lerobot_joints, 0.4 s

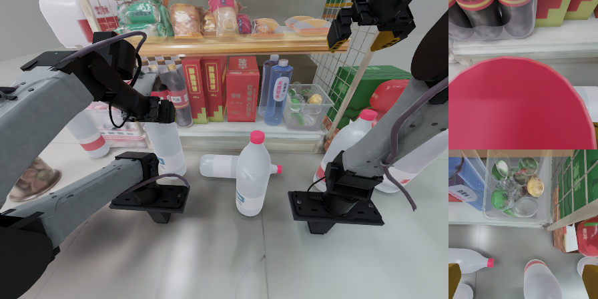R joints -12 76 99 -83 -6 -11, 275 -290 450, 51 1 -86, 2 -100 0, 94. L joints -2 25 38 -60 0 0, 169 248 300, 68 -1 -73, -2 -100 -1, 74. Camera -246 1 549, 74 9 -67, 8 -100 -4
{"right_j1.pos": -12.0, "right_j2.pos": 75.9, "right_j3.pos": 98.7, "right_j4.pos": -83.0, "right_j5.pos": -6.2, "right_j6.pos": -11.3, "right_grip.pos": 100, "left_j1.pos": -2.0, "left_j2.pos": 24.8, "left_j3.pos": 37.9, "left_j4.pos": -60.2, "left_j5.pos": -0.4, "left_j6.pos": -0.1, "left_grip.pos": 78}

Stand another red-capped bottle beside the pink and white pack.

{"right_j1.pos": -12.0, "right_j2.pos": 75.9, "right_j3.pos": 98.7, "right_j4.pos": -83.0, "right_j5.pos": -6.2, "right_j6.pos": -11.3, "right_grip.pos": 100, "left_j1.pos": 0.3, "left_j2.pos": 26.5, "left_j3.pos": 37.8, "left_j4.pos": -58.1, "left_j5.pos": 0.9, "left_j6.pos": 0.8, "left_grip.pos": 35}
